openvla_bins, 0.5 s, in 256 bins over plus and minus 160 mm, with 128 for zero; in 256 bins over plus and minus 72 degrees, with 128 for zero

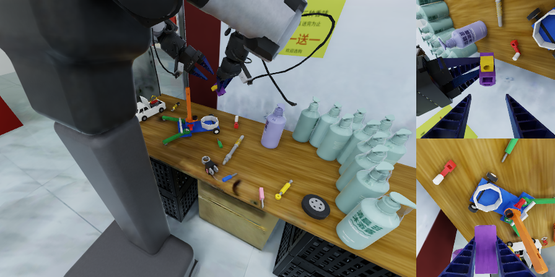R 61 -224 822, -22 66 72, -73 38 -57, 28. L 3 -284 814, 74 59 31, -52 22 82, 51. Camera 585, 1 -77 -64

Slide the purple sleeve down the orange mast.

128 128 129 128 128 128 0 128 128 128 128 128 128 123
